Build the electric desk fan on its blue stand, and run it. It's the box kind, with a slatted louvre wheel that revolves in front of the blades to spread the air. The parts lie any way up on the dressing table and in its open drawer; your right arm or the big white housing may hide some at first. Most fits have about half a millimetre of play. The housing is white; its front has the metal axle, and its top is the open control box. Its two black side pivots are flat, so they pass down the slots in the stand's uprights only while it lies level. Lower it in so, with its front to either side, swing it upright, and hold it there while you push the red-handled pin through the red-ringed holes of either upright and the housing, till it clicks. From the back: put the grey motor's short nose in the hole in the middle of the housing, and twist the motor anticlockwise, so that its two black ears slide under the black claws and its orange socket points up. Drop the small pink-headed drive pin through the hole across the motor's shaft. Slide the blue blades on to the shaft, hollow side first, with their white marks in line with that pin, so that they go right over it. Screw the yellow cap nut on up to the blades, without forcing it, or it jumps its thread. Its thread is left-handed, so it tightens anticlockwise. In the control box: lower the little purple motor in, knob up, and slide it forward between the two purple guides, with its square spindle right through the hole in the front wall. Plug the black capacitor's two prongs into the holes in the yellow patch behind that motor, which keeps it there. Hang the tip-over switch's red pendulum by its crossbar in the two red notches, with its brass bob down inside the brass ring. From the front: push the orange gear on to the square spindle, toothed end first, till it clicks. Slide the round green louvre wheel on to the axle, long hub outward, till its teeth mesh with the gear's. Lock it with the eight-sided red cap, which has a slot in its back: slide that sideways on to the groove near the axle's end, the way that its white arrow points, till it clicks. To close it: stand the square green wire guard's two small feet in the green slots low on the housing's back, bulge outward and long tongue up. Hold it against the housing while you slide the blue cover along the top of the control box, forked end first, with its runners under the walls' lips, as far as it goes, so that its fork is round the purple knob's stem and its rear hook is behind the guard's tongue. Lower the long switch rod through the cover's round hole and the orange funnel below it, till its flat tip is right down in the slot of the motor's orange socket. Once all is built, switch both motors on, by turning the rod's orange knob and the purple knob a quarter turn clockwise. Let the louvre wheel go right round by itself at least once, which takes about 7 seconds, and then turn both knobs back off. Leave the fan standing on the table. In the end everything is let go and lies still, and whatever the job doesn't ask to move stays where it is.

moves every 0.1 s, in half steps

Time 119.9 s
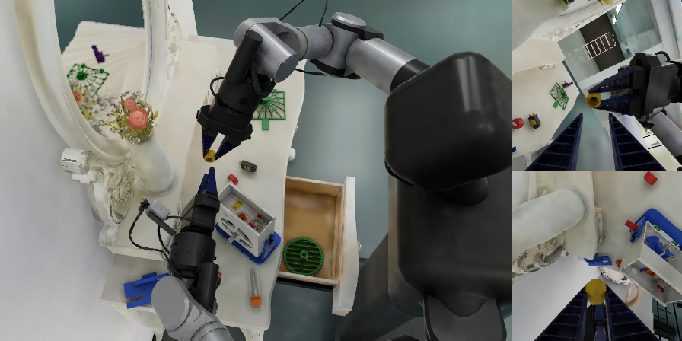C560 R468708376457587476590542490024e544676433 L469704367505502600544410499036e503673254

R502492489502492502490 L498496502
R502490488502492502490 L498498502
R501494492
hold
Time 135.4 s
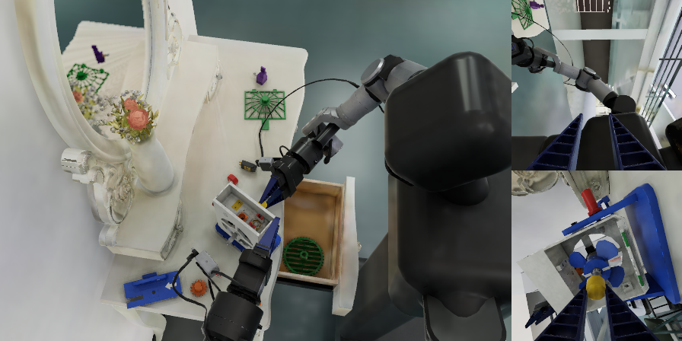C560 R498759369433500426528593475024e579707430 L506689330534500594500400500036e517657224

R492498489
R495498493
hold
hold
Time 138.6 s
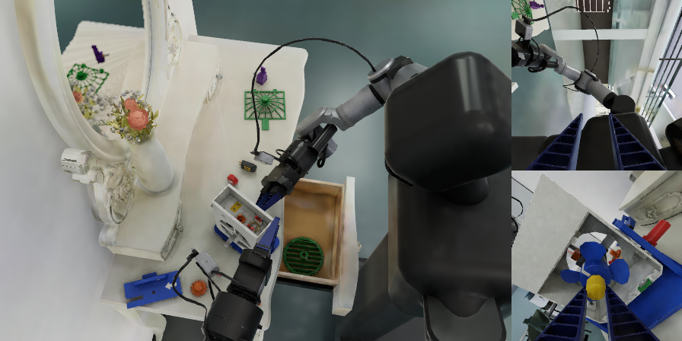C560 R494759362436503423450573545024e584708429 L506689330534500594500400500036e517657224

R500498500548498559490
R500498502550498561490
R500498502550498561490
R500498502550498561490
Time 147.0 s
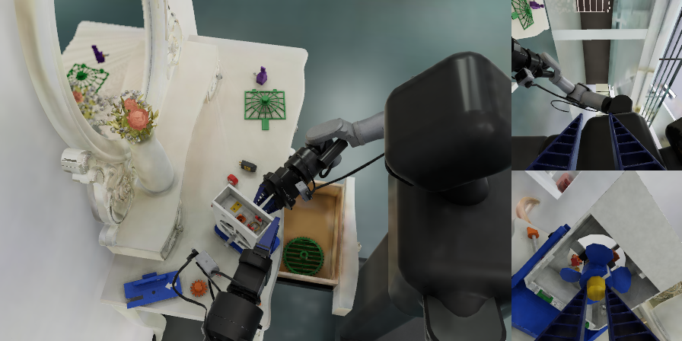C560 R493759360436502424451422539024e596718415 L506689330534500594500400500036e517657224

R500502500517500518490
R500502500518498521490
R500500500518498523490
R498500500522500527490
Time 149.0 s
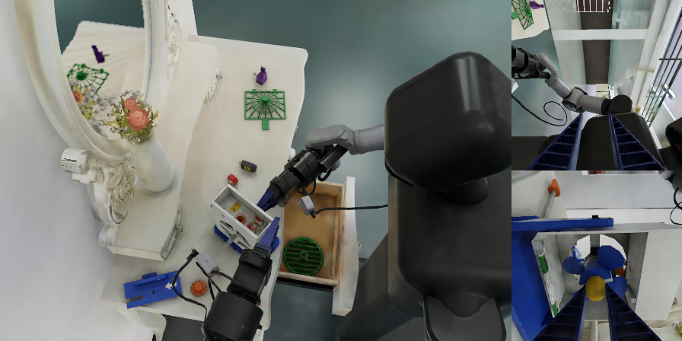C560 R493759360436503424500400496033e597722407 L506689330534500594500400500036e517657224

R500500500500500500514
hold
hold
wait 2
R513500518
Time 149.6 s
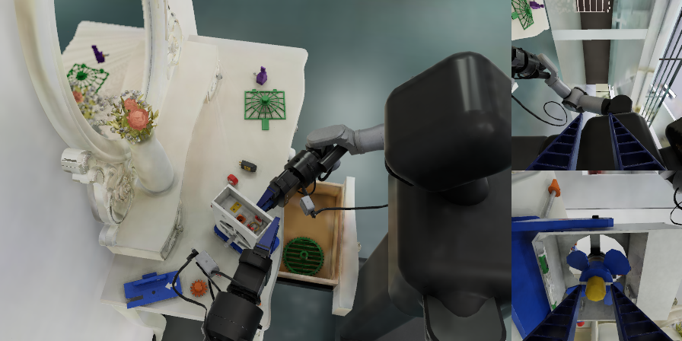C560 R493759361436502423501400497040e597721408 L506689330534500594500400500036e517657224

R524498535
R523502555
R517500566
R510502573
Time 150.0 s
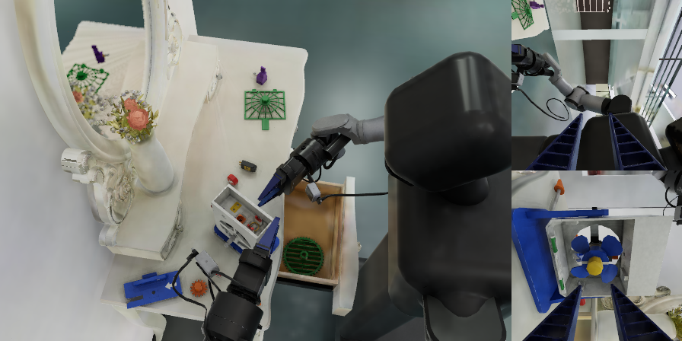C560 R497759372436502423500400497040e598719412 L506689330534500594500400500036e517657224

R505500572
R503498572
R503498572
R501500573
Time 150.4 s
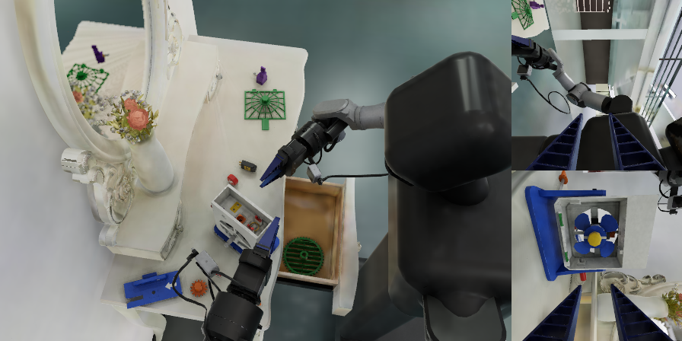C560 R499758386436502423501400497040e595716417 L506689330534500594500400500036e517657224

R499500573
R499500573506502497500
R500500575511502494500
R501498573518502489500e506458548
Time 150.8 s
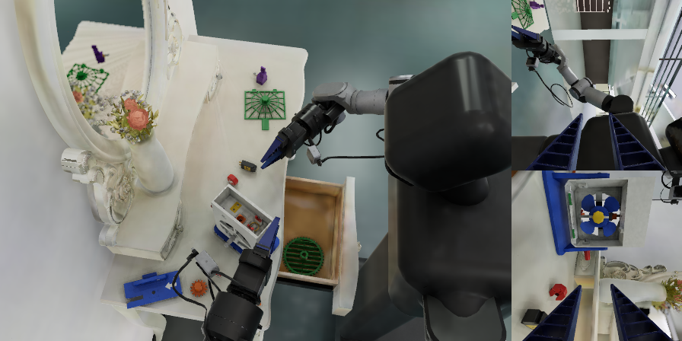C560 R499758402435509424497400490040e591712424 L506689330534500594500400500036e517657224

R501498573526504486500
R506502566528504483500
R504502566528504483500
R503498568528504483500
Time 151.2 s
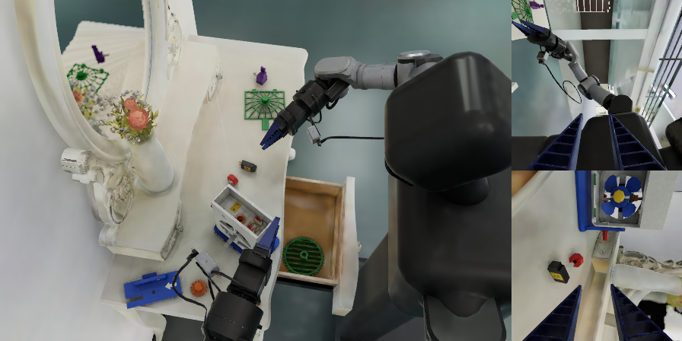C560 R499759417436532431484406471040e595701433 L506689330534500594500400500036e517657224

R505498570528504483500
R505498568528502485500
R505498568528504485500
R503498570528504483500
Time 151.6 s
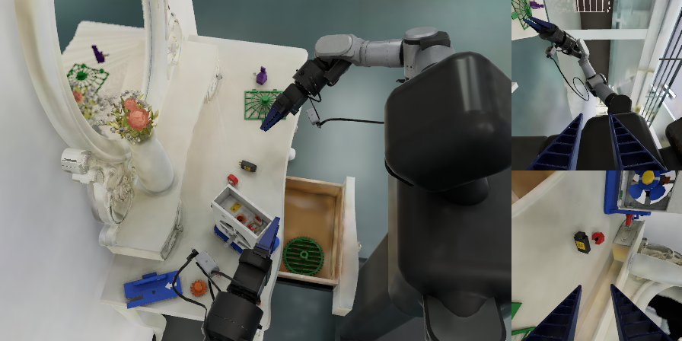C560 R500758432439553441472416453040e596690440 L506689330534500594500400500036e517657224

R505500570528504483500
R503500570528504483500
R507500568526504484500
R503498568528504483500
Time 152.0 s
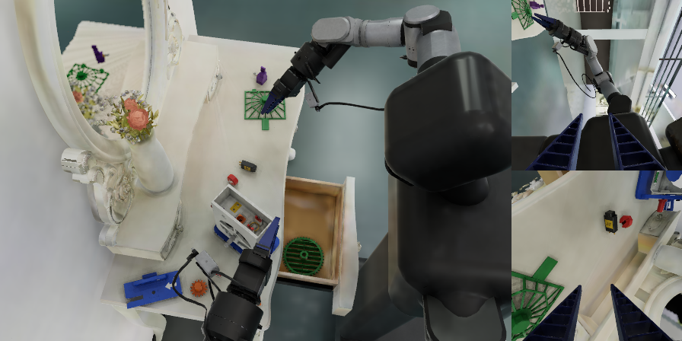C560 R501758447445571456461432438040e594679445 L506689330534500594500400500036e517657224

R503498568528504483500e477444518
R502498566528502483500
R505500568528504483500
R501498571528504485500
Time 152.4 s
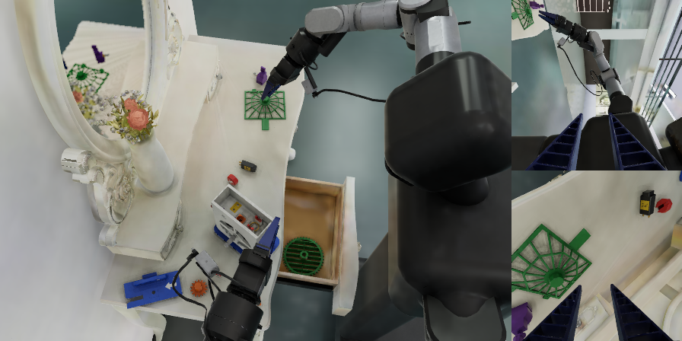C560 R502758462454585474452452427040e589669448 L506689330534500594500400500036e517657224

R503498568526504484500
R501498573528504483500
R501496573528504483500
R501496571528504485500
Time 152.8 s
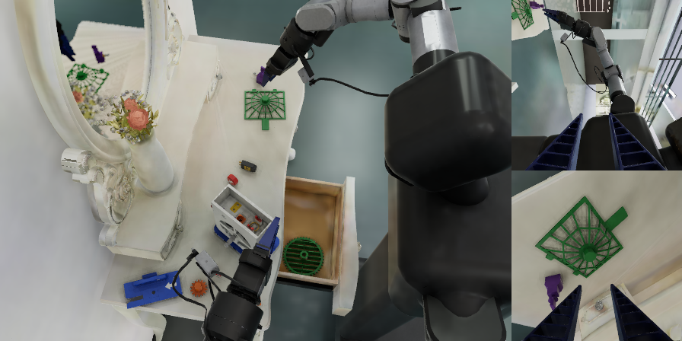C560 R503758477465593494445474421040e584665448 L506689330534500594500400500036e517657224

R501496569526504486500
R500498540515502492500
R499498533513502492500
R503502542515504490500
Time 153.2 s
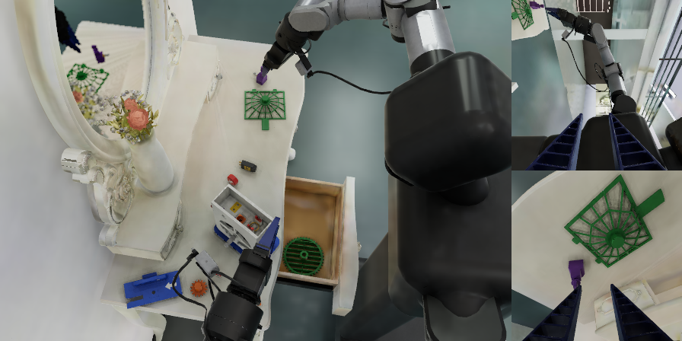C560 R504758487473596508442490419040e579665448 L506689330534500594500400500036e517657224

R498500539513504494500
R500500526511502494500
R499506518507500495500
R497508517
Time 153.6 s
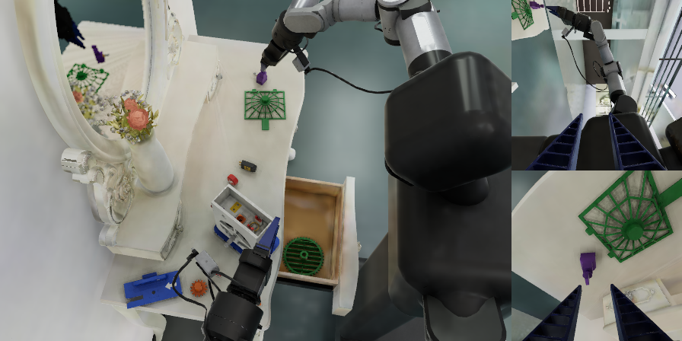C560 R503758492476596514441498419040e577666448 L506689330534500594500400500036e517657224

R501508516502502498500
R500506514504502499500
R498506512
R500506512502502498500
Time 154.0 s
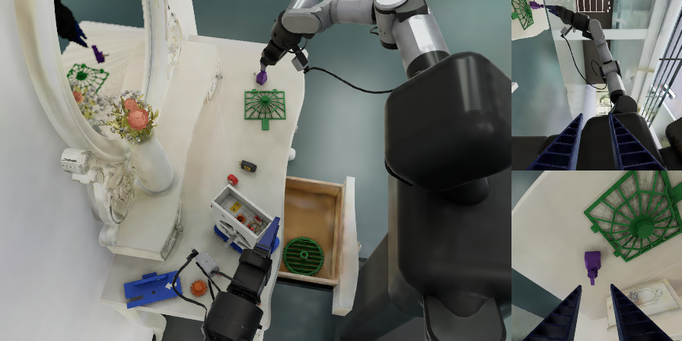C560 R503760495478596517441500420040e575669447 L506689330534500594500400500036e517657224

R500506512
R498504511502500500500
R501502506
hold
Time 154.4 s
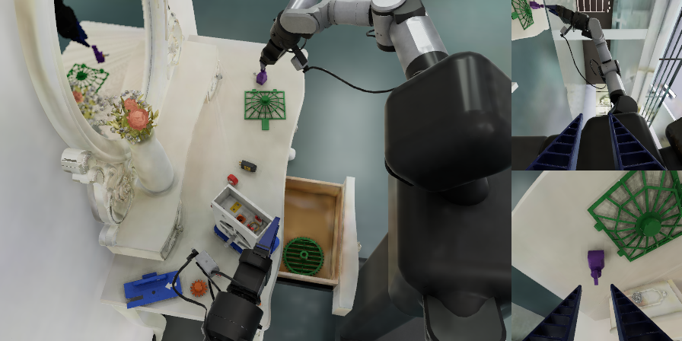C560 R503761497478596517440501420040e573670447 L506689330534500594500400500036e517657224

hold
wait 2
R497518505
R491534507498496500500
R489538506496496501500
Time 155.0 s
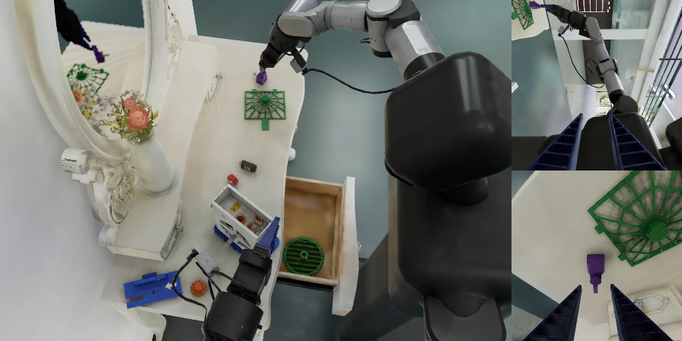C560 R502766498478596516442501418040e570674446 L506689330534500594500400500036e517657224

R491528507
R493520505498500500500
R496510503
R496510503
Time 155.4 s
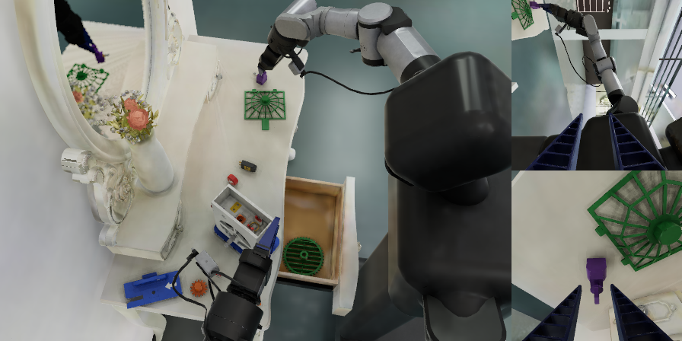C560 R501770499478596515443500418040e566678443 L506689330534500594500400500036e517657224

R494512501
R494512501
R496510503
R496512503
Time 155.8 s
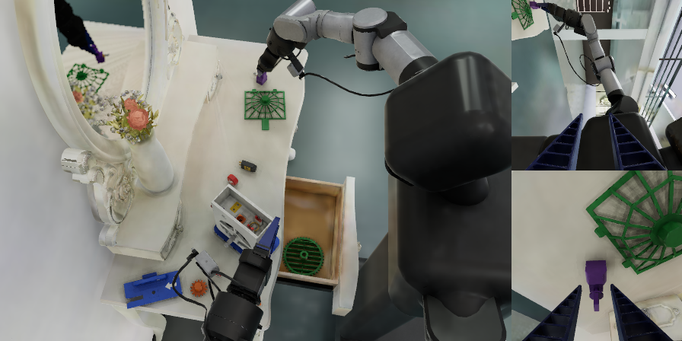C560 R501772499478596515443500418040e563681442 L506689330534500594500400500036e517657224

R496512503
R496508501
hold
hold
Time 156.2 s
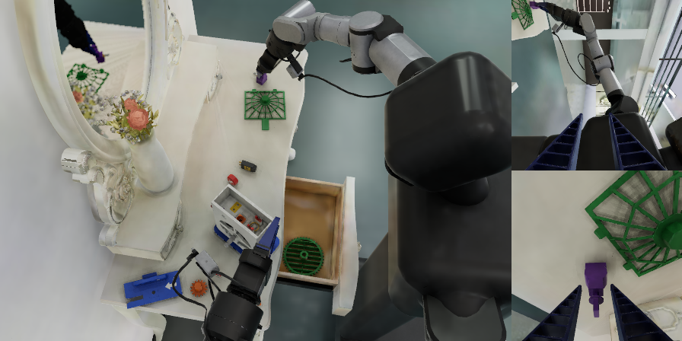C560 R500774499478596515442500418040e561682441 L506689330534500594500400500036e517657224

hold
hold
R498500500500500500460
R500500500500500500460
R500500500500500500476
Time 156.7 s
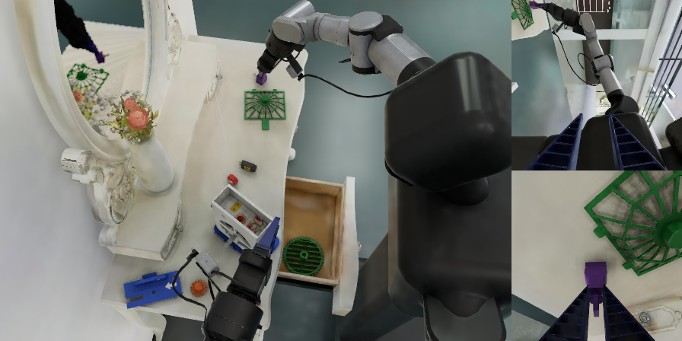C560 R500774499478596515443500418018e561682441 L506689330534500594500400500036e517657224

R500500500500500500484
R502500500500500500484
R500500500500500500484
hold
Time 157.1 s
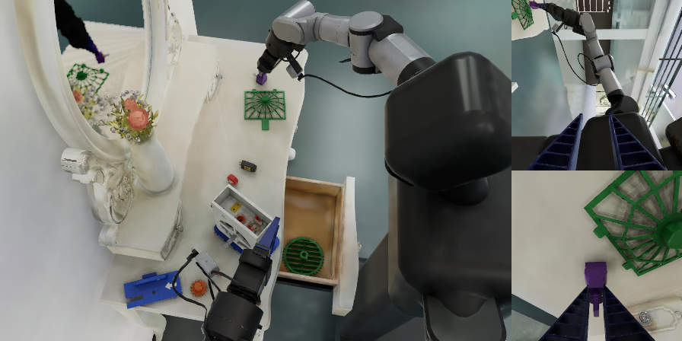C560 R500774499478596515443500418018e561682441 L506689330534500594500400500036e517657224

hold
hold
hold
R500478498
R499458496
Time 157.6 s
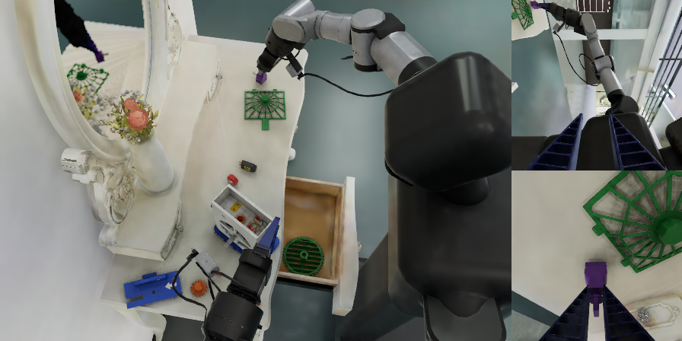C560 R500771499478596515442500418018e563680442 L506689330534500594500400500036e517657224

R492446487
R486444474
R481442469
R481444469
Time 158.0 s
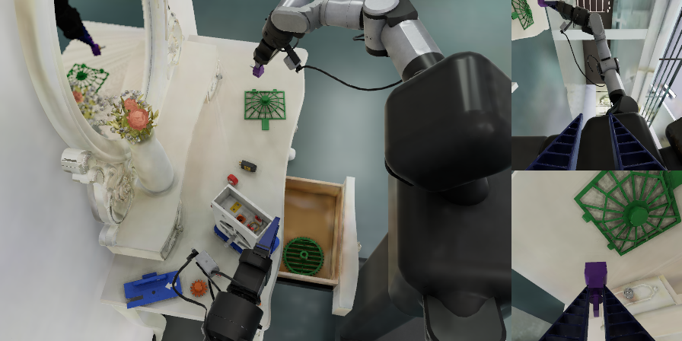C560 R497758494478596515442500419018e568671446 L506689330534500594500400500036e517657224

R478444465
R476442465
R474442464
R474444466
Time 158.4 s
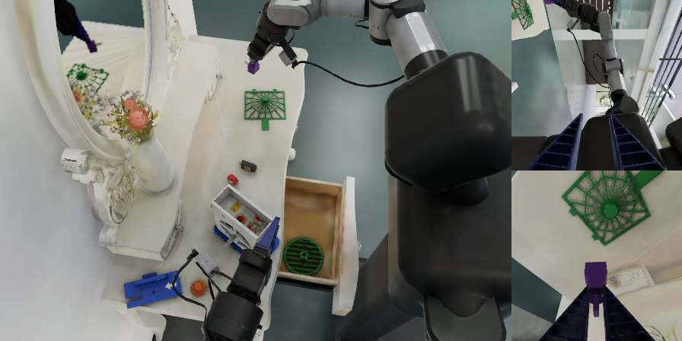C560 R493747488478596515442500418018e570664447 L506689330534500594500400500036e517657224

R474442464
R474440464
R472440464
R472442466
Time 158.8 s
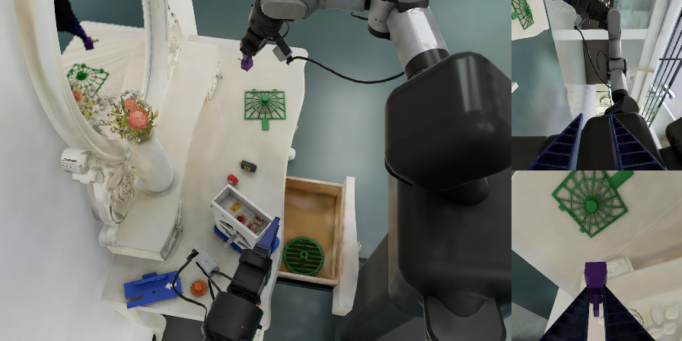C560 R488735480479596515442500418018e569659447 L506689330534500594500400500036e517657224

R474442464500488502490
R474442462500478502490
R475448457500476500490
R476450451500478500490
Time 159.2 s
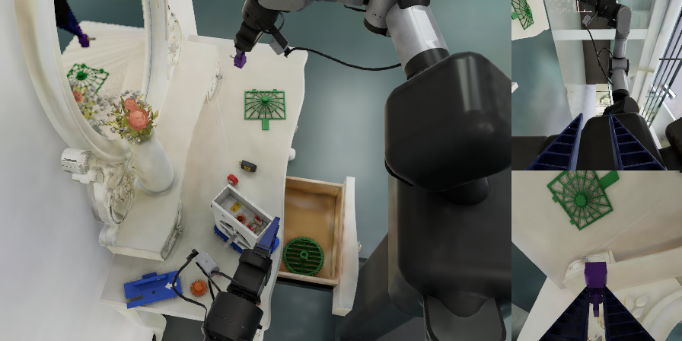C560 R483724472477596512455501411018e567656446 L506689330534500594500400500036e517657224

R477456445500478500490
R476460441500476502490
R478468439500476502490e493476497
R482472436500476500490e491476495
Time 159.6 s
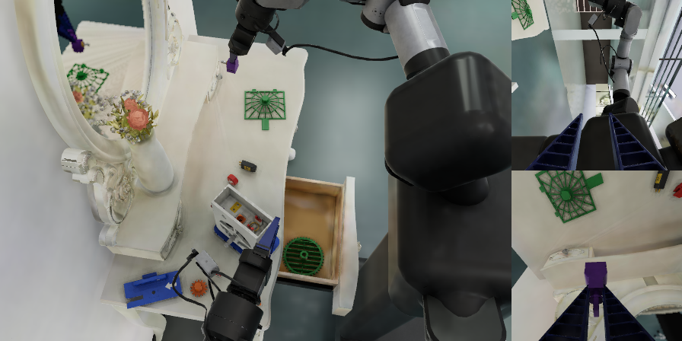C560 R478717460475596508471500404018e566653446 L506689330534500594500400500036e517657224

R486480435500476498490
R487486431500476500490
R489492429500476500490
R491494429500476500490
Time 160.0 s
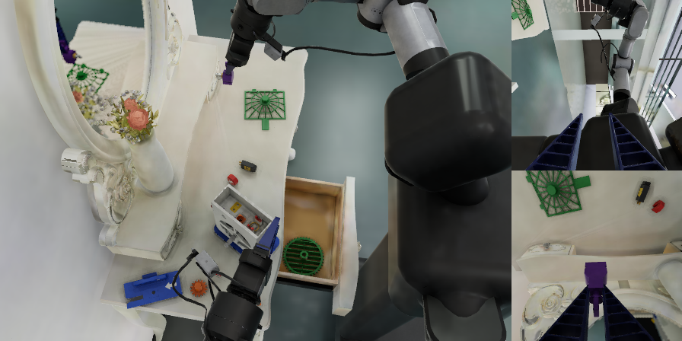C560 R476715446474597504488501401018e564652445 L506689330534500594500400500036e517657224

R490496427500476500490
R490498427500474500490e487490494
R491498429500474500490e485488492
R493500432502476500490
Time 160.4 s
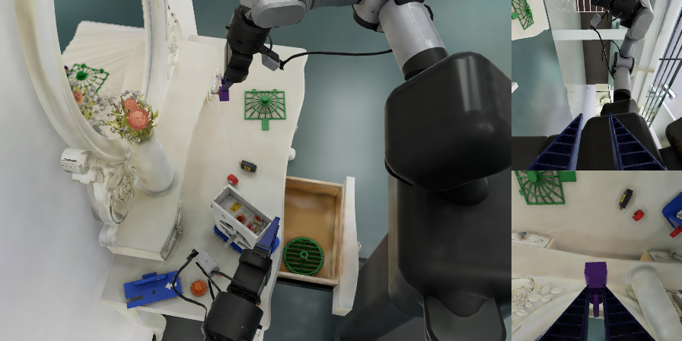C560 R474714433474597500503501400018e561651444 L506689330534500594500400500036e517657224

R491500429500476498490
R493500428500476498490
R493498430500478500490
R495498430502476500490e478488489
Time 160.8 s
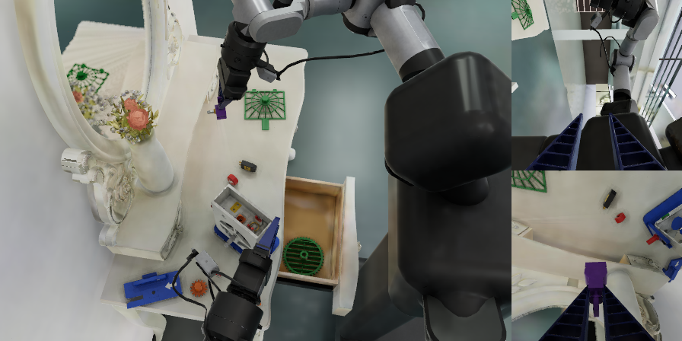C560 R472714417475597496523501403018e556653442 L506689330534500594500400500036e517657224

R497498430502476500490e478484487
R499500429500476500490
R501500429500476500490
R505500428500476500490
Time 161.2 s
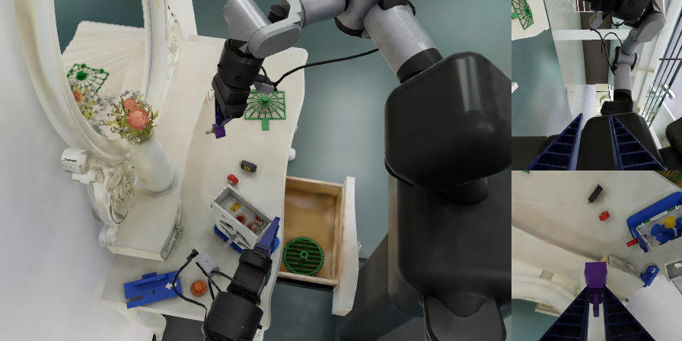C560 R472714402477597492539502408018e551651439 L506689330534500594500400500036e517657224

R507498430500476500490
R509500430500476498490e477484483
R513500431502476498490e479478483
R516500433502476500490
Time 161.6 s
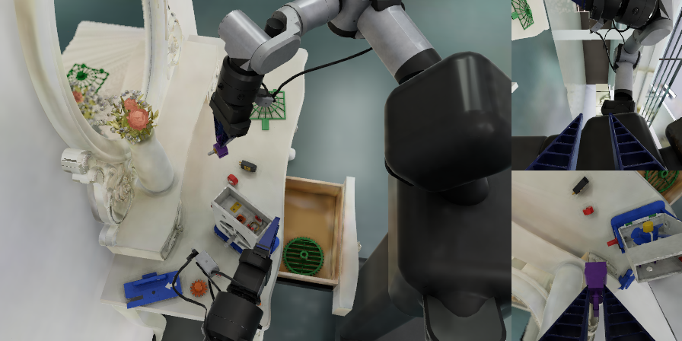C560 R474714388479597489555502416018e546650436 L506689330534500594500400500036e517657224

R519500430500476500490
R522500432500476500490
R524500433500476500490
R524502435500476498490e481482481
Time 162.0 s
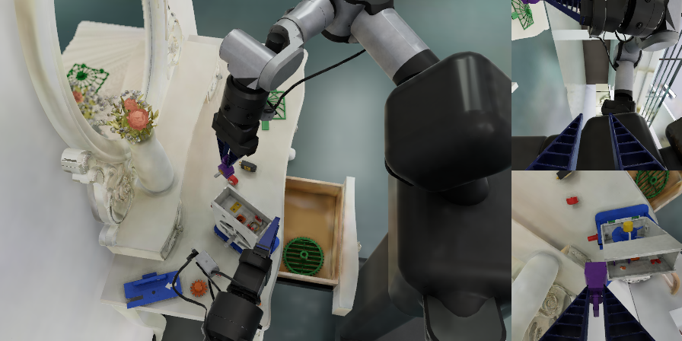C560 R478715373482597485568502427018e541650433 L506689330534500594500400500036e517657224

R516500461500486498490e490476487
R511502470502490500490
R515506465500488500490
R514506463500488500490
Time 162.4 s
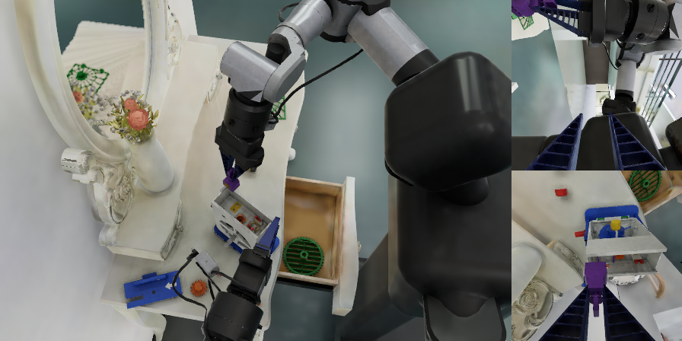C560 R481715366483597484575502434018e539647430 L506689330534500594500400500036e517657224

R510504474500492500490
R507510483e495486493
R504516489e499486494
R505516495
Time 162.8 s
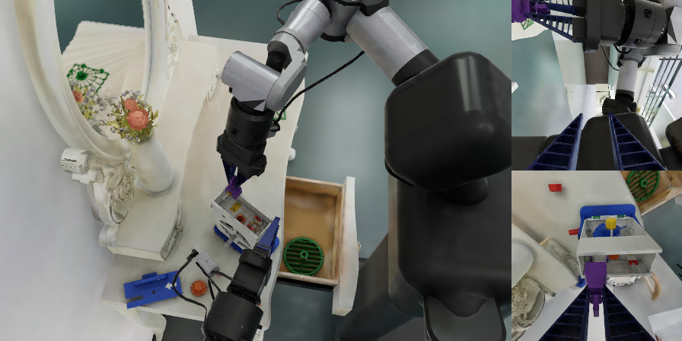C560 R482718363484597483576502436018e538646429 L506689330534500594500400500036e517657224

R503512493500498500490
R503510493
R503512493
R505514493
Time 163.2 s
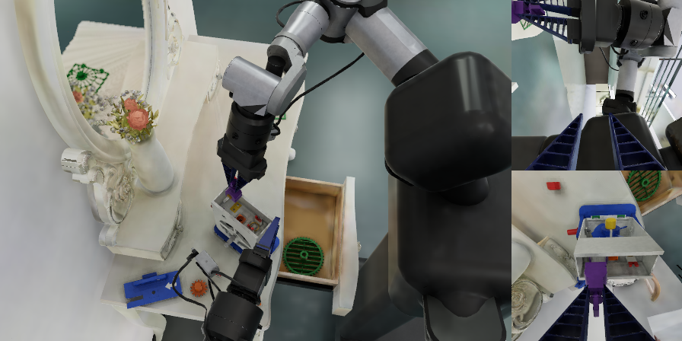C560 R482720362484597483577502436018e537647429 L506689330534500594500400500036e517657224

R505512495
R504506497
Re500490498
Re500490498
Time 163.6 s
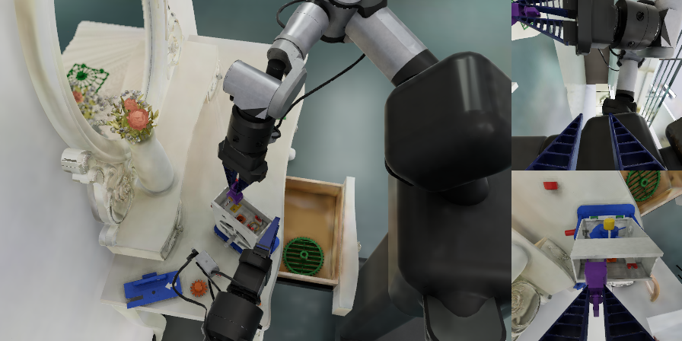C560 R483721361484597483577502436018e537647428 L506689330534500594500400500036e517657224

hold
hold
hold
R500508498
R500518498496498501490
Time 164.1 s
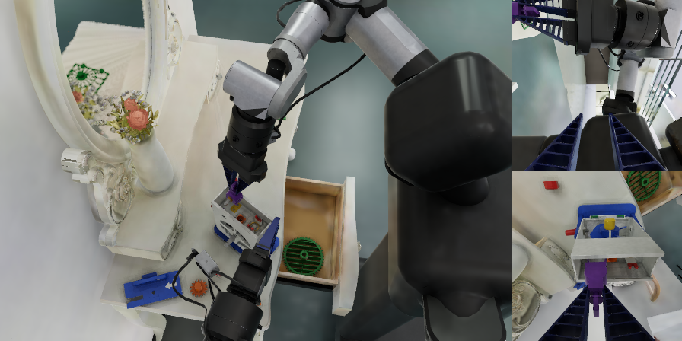C560 R483722361484597482577502437018e537647428 L506689330534500594500400500036e517657224

R502526500
R503528504
R502526502
R502526500
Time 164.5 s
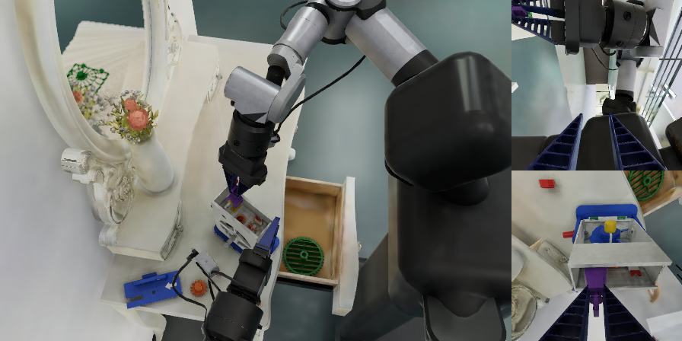C560 R483727361483597482578501437018e537649429 L506689330534500594500400500036e517657224

R502526500
R502524500
R502516500
R502514500
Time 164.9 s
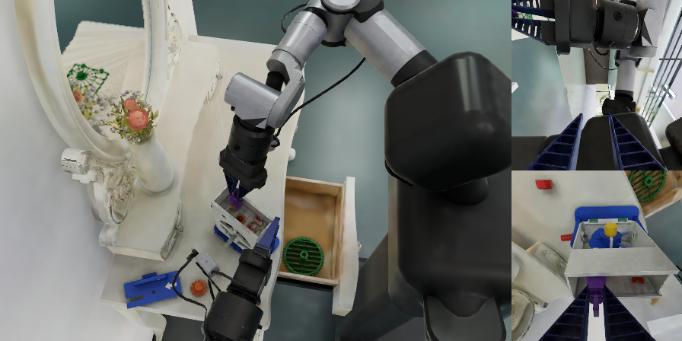C560 R483730361484597482578501437018e537651429 L506689330534500594500400500036e517657224

R500514500
R502516500
R500514500
R500514500
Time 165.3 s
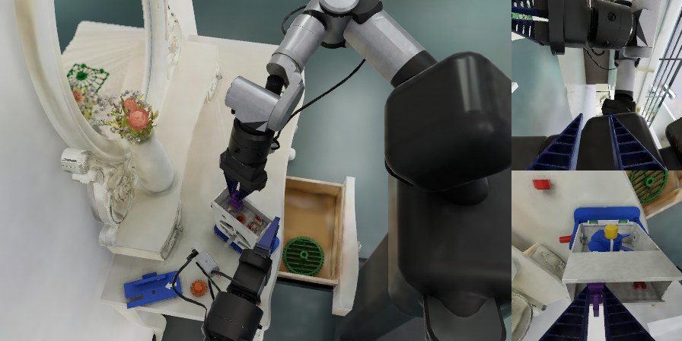C560 R483733361484597481578501437018e536652429 L506689330534500594500400500036e517657224

R500514500
R500512500
R500508500
hold
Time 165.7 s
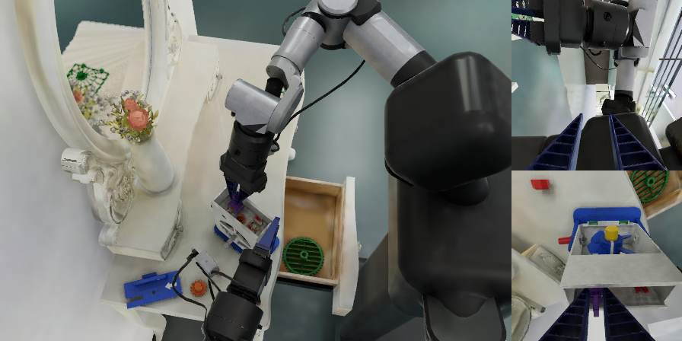C560 R483735361484597481578501437018e536653429 L506689330534500594500400500036e517657224

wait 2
R495502497
R493502493
R493500491
R493500491
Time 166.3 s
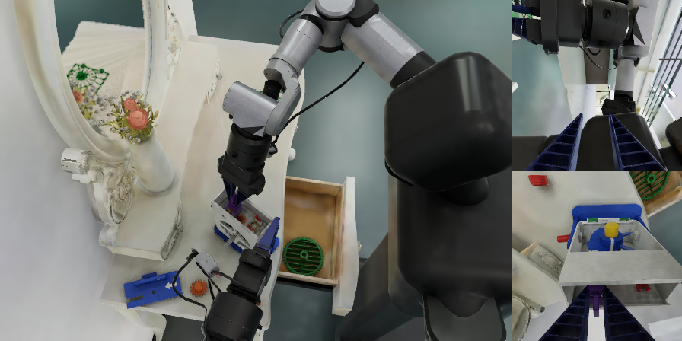C560 R482735359484597481578501437018e535653427 L506689330534500594500400500036e517657224

R491500491
R491500491
R491500491
R493500491
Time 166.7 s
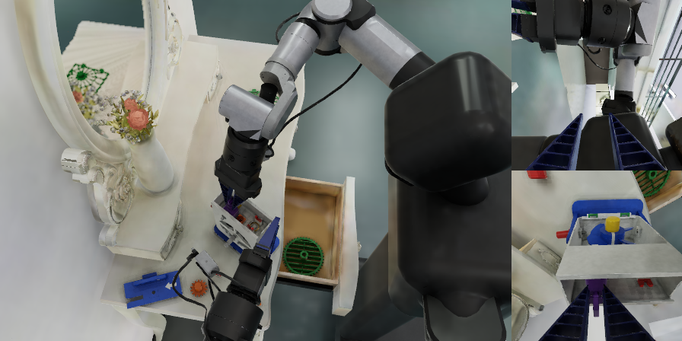C560 R480735357484597481578501437018e533654426 L506689330534500594500400500036e517657224

R495500493
R495500493
R493500491
R495500493
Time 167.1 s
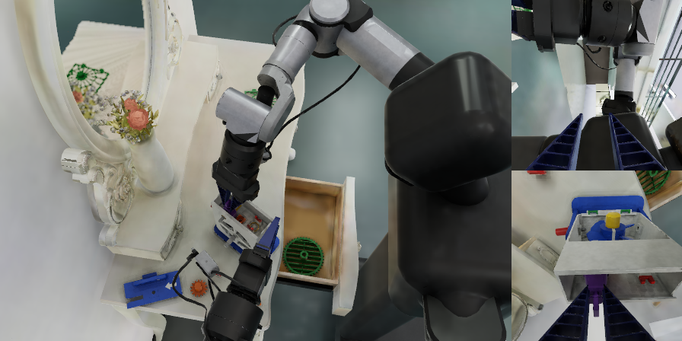C560 R479735356484597482578501437018e532654424 L506689330534500594500400500036e517657224

R497500496
hold
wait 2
R495500495502500500490
R493500491
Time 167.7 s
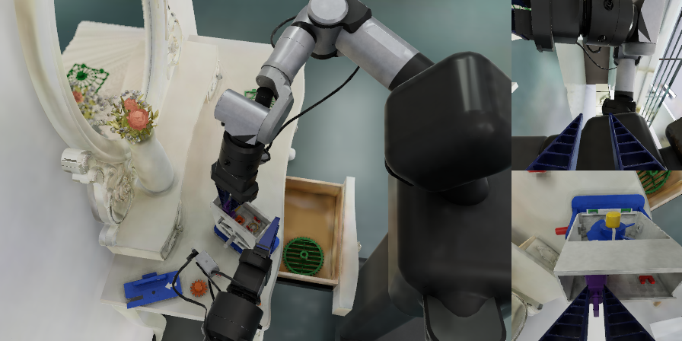C560 R478735355484597482578501437018e531654423 L506689330534500594500400500036e517657224

R495500495
hold
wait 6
R500500502
R503500504
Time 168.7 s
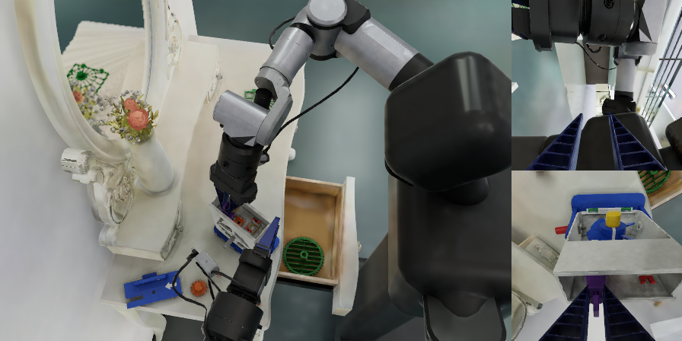C560 R478735355484597483578501437018e530654423 L506689330534500594500400500036e517657224

R503500504498500502490
R503500504
hold
R502500502498500502490
